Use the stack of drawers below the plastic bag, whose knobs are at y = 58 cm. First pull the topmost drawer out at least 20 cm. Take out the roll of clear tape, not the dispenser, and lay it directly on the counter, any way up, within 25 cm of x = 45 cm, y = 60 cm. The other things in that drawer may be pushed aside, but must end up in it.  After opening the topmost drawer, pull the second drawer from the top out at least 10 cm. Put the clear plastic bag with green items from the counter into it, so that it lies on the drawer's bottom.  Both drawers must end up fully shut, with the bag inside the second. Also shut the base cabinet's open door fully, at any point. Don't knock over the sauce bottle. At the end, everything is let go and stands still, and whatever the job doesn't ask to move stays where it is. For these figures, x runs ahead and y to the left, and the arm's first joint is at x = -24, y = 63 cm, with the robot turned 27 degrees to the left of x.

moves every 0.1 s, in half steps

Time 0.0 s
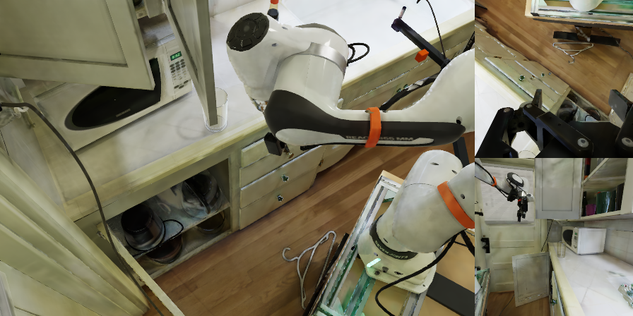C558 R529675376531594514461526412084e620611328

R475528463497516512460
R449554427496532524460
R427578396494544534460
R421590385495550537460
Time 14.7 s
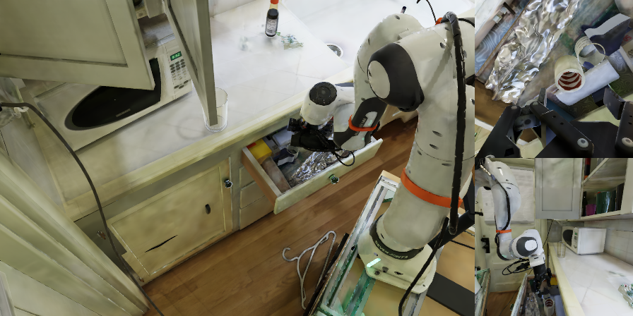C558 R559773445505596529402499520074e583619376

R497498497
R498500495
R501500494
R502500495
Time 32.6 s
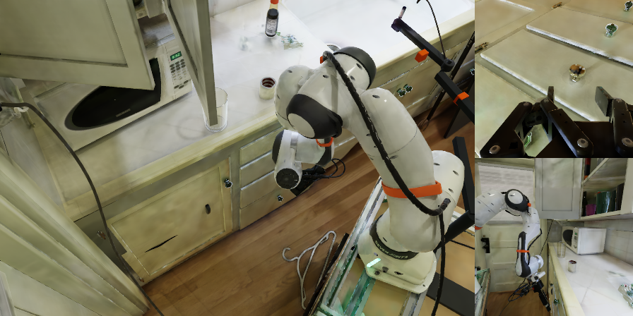C558 R551810447518571568428557460057e547650386

R498546514
R488526508
R488518503
R490518502
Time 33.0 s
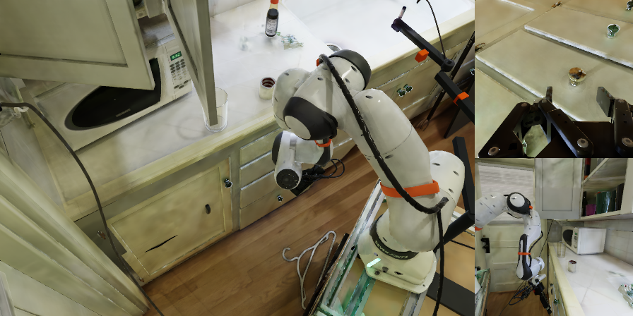C558 R550813449517570569429557460058e546654387

R494518499
R496516498
R497510497
R498504499
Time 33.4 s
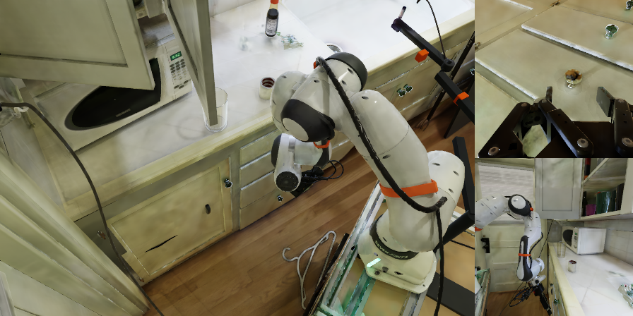C558 R550815449517570569429557459058e545656388

hold
R499496502
R500496500
R502496501
R503496499
R503496499
R503496499
R503496499
R503496499
R503496499
R503496499
R503496499
R503496499
R503496499
R503496499
R502496501
hold
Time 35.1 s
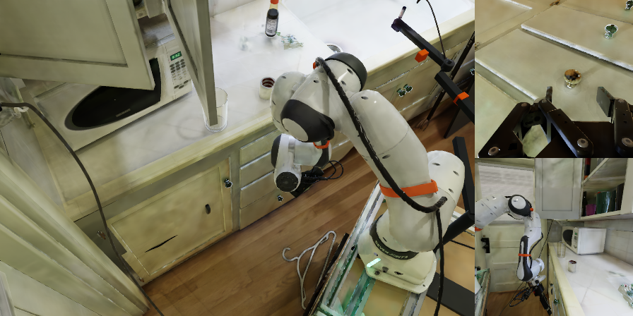C558 R550815448516570569429557459058e545656388

hold
hold
R508518512498502499500
R512538523
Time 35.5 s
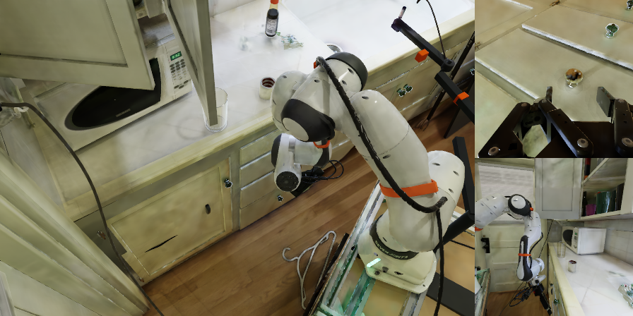C558 R550815449517570570429557459058e545656388

R516556538
R516574553
R513576551
R508574543
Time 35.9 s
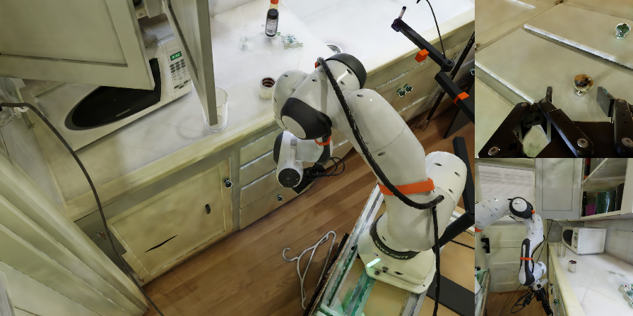C558 R553819455518569570429558460058e546660392

R501564529
R495554517
R494544513
R498540510
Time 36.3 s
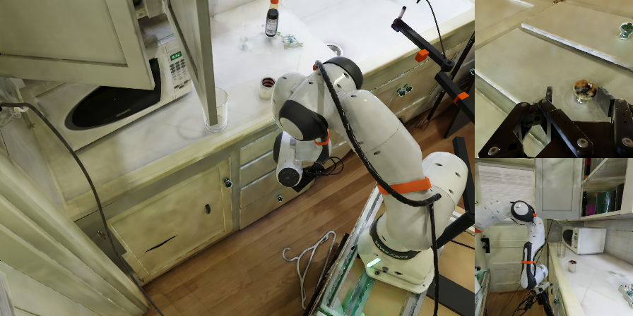C558 R554823458517569570429559460058e545665394

R498534505
R497532503
R496530500495500502500
R496528500493500501500
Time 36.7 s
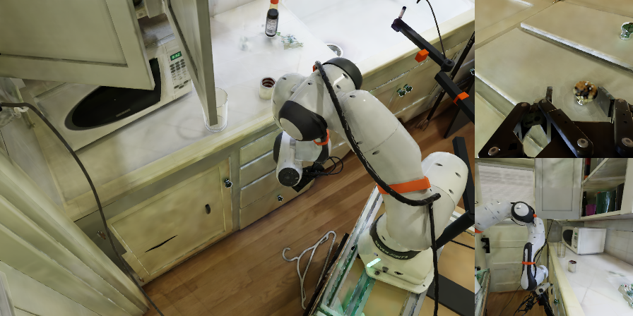C558 R554824459517569570429558460058e545666395

R496526498493502501460
R498520499496502500460
R499510502498500499460
R500504500500500500460
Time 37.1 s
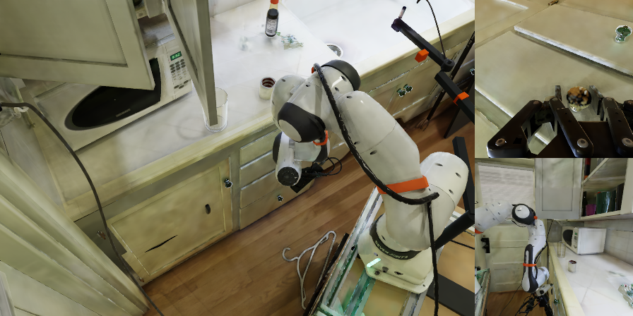C558 R553828458517571568429557459035e545669396

R502498501500500500463
R505492502501500498468
R512494492501500498468
R518494484501500498468
R529494464499502497490
R540494443497504497490
